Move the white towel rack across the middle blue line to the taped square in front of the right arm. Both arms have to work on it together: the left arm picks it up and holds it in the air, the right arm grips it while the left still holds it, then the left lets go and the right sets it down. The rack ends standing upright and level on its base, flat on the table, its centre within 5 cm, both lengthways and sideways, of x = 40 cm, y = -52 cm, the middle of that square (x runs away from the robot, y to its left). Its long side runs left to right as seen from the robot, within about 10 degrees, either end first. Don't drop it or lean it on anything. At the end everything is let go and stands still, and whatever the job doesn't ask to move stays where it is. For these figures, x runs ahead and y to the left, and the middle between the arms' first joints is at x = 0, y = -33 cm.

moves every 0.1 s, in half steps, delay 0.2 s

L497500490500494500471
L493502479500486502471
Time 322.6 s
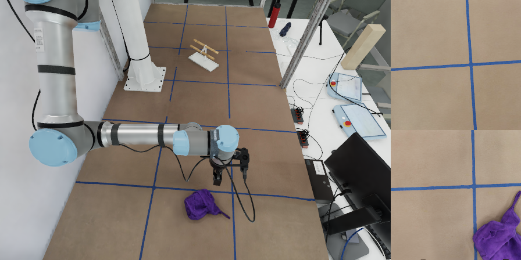C555 R517702336500600510489509401088 L553691731506600505485506401087

L481504448499466504471
L471506421499448506490
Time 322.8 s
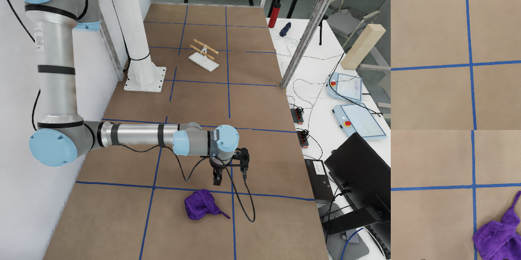C555 R517702336500600510489509401088 L552691731506600505485506401087

L456508379497426508487
L441510344497410510500
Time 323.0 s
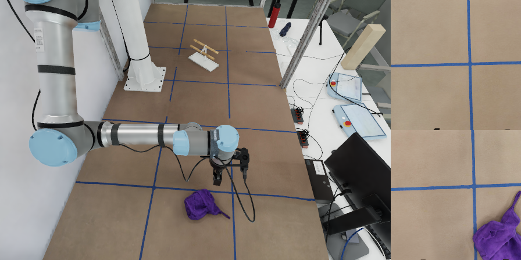C555 R517702336500600510489509401088 L552692729505600505491506401065

L431512315496398513500
L423514296494390513500
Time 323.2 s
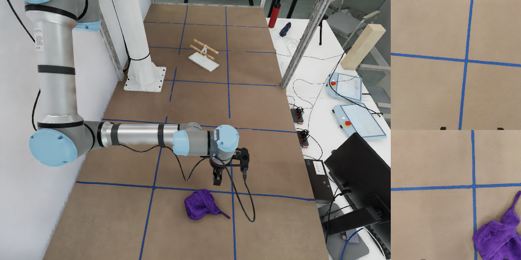C555 R517702336500600510489509401088 L550692722503600505505505400058

L419514285492386513500
L418514277489384511500
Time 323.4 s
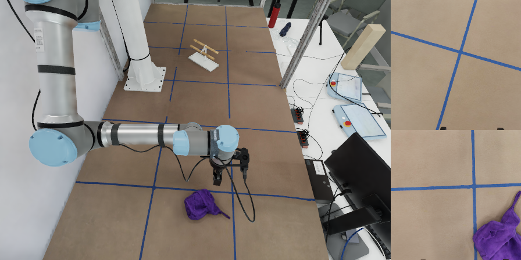C555 R517702336500600510489509401088 L546693712499600505525505403058

L418514273489384509500
L417514271487384510500
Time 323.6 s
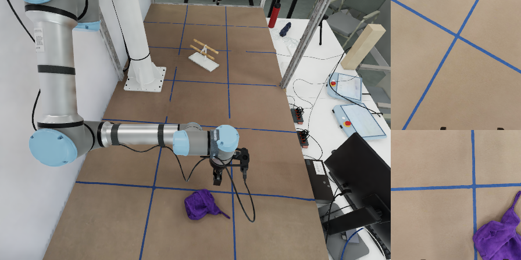C555 R517702336500600510489509401088 L541694699496600502547504412058

L417514271487384508500
L418514273485382506500
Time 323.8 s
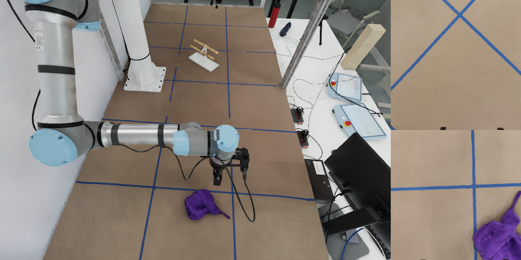C555 R517702336500600510489509401088 L536695686493600499567504426058

L417514271484382504500
L415514269484380502500
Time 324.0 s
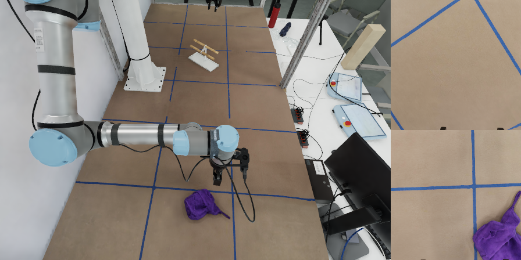C555 R517702336500600510489509401088 L532696672493600495583503444058

L414514261484378500500
L411516255482374498500
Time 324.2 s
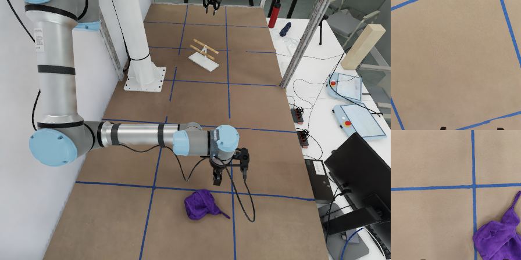C555 R517702336500600510489509401088 L528697660494599491593502463058

L411518249481370496500
L410520242481366494500
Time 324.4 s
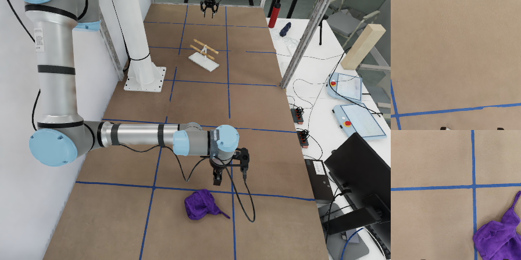C555 R517702336500600510489509401088 L525697651495599488598502478058

L415524249481366492500
L418528259481366490500
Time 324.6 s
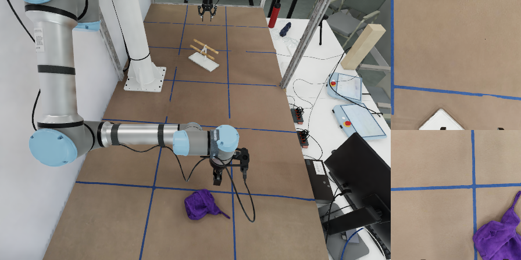C555 R517702336500600510489509401088 L520699637500599485600501505058

L429536285483380490500
L441542314485396492500
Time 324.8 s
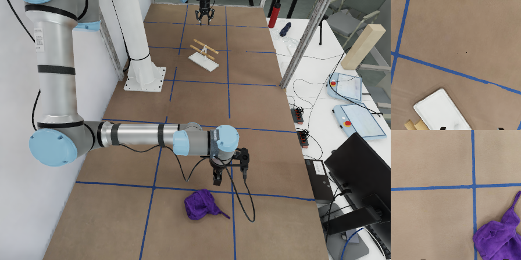C555 R517702336500600510489509401088 L516700625505598483596500527058

L459542360487422494500
L476538406489450495500
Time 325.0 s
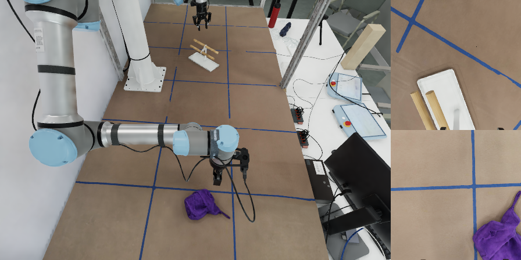C555 R517702336500600510489509401088 L512703613511598483587499549058

L487526445494472497500
L494518471496486499500
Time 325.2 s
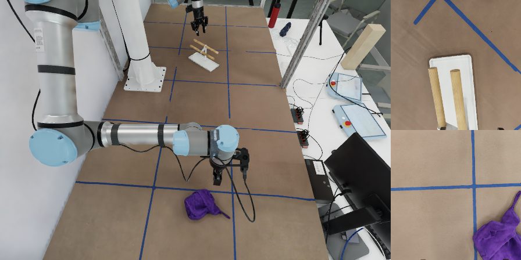C555 R517702336500600510489509401088 L509705604516597482577499564058

L498510484498494498500
L499504492
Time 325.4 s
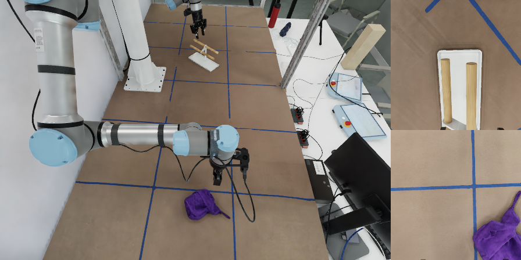C555 R517702336500600510489509401088 L508707600518597482572500570058

L499502496
hold
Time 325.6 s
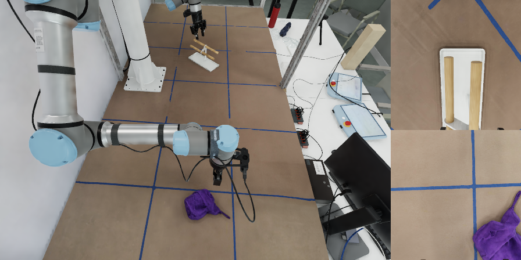C555 R517702336500600510489509401088 L508708599518597482571500571058

hold
hold
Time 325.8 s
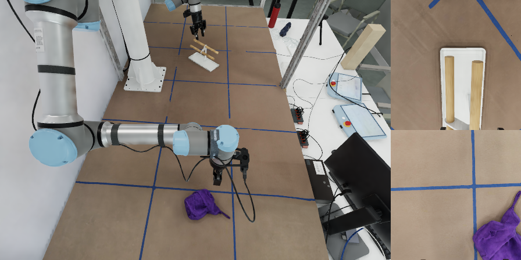C555 R517702336500600510489509401088 L508708599518597482571500571058

hold
hold
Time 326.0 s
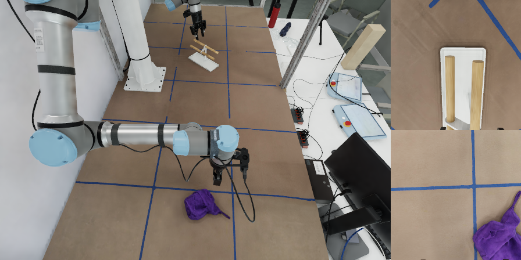C555 R517702336500600510489509401088 L508708598519597482571500571058

R499500508500502500471 L504506501
R500498516500504500471 L506514503
R499496538500510502471 L515534504
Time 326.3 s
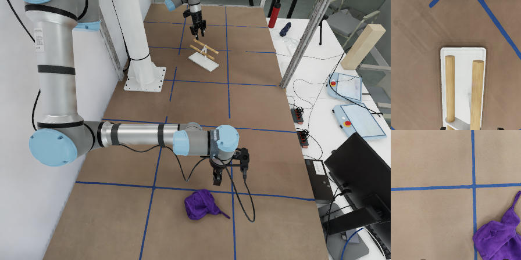C555 R517702336500600510489509401088 L508708598519597482571500571058

R498492559500516502490 L521552507
R498490589499524504484 L525564505
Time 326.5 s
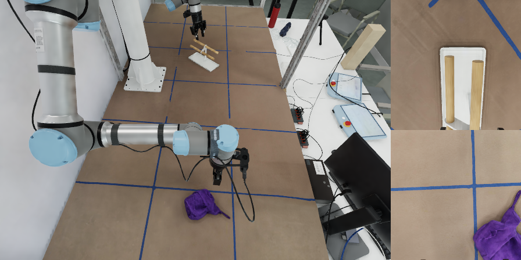C555 R517702337500600510488509401081 L508709598519597482571500571058

R495488614499530506500 L525570503
R493484648499540506500 L520566499
